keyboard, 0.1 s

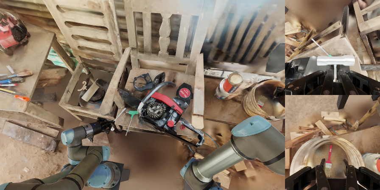R 732 1006 388, -10 99 -6, -89 -7 44, 46. L -281 1078 294, 58 69 44, -68 10 73, 7. Camera 1198, -7 91 41, 100 8 0

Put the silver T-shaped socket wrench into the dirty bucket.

L> d12 r15 s12 k1 e1 x7
